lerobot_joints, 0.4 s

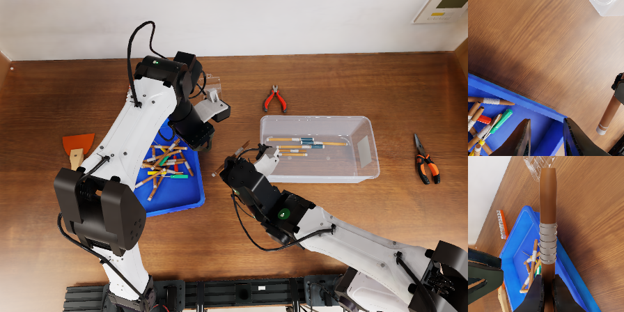R joints 51 84 43 5 20 84, 305 28 151, 74 37 -56, -32 -54 -78, 7. L joints -18 115 108 -84 17 30, 346 92 163, -14 -26 -95, -72 -64 28, 24. Camera 67 30 794, 37 -2 -93, -3 -100 1
{"right_j1.pos": 50.8, "right_j2.pos": 84.0, "right_j3.pos": 43.2, "right_j4.pos": 5.1, "right_j5.pos": 19.9, "right_j6.pos": 83.7, "right_grip.pos": 8, "left_j1.pos": -18.0, "left_j2.pos": 114.5, "left_j3.pos": 108.0, "left_j4.pos": -84.3, "left_j5.pos": 16.6, "left_j6.pos": 30.5, "left_grip.pos": 25}

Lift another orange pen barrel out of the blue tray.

{"right_j1.pos": 44.1, "right_j2.pos": 80.1, "right_j3.pos": 43.8, "right_j4.pos": -3.8, "right_j5.pos": 15.8, "right_j6.pos": 89.5, "right_grip.pos": 0, "left_j1.pos": -11.7, "left_j2.pos": 113.2, "left_j3.pos": 104.6, "left_j4.pos": -80.9, "left_j5.pos": 9.0, "left_j6.pos": 30.8, "left_grip.pos": 30}
